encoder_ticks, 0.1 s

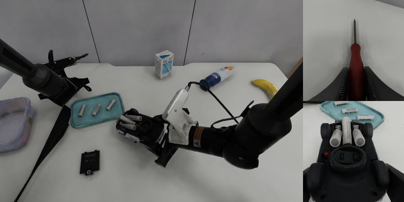R joints 39 113 -22 -18 -59 -8, 243 -24 68, 46 75 -49, 87 -48 8, 80. L joints -15 127 -58 -64 -41 26, 472 304 24, 70 40 -59, 50 -87 0, 19. Camera 3 -15 465, 66 -2 -75, -2 -100 1
2487,3337,1802,1849,1380,1961,80,1872,3493,1392,1318,1577,2348,19

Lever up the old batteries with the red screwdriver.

2487,3337,1802,1849,1380,1961,38,1872,3491,1394,1314,1591,2359,0
